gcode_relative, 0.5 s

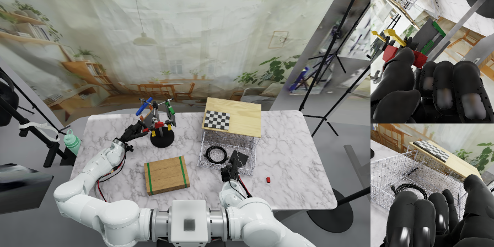R 354 -233 226, 90 -38 23, -31 -14 94, 31, tips -1 -124 193, 17 -153 191, 11 -119 114, 15 -111 103, 21 -115 96. L 536 239 257, 12 -97 -19, 99 12 4, 14, tips -22 143 198, -15 154 196, -11 118 119, -7 115 105, 2 117 92. Camera -119 -7 1290, 56 2 -83, -1 -100 -3

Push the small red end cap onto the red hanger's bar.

T1 G91 G1 X-22.3 Y-52.9 Z-13.4 A-20.8 B3.0 C1.2 S33.9
T2 G91 G1 X0.0 Y0.0 Z0.0 A0.0 B0.0 C0.0 S0.0
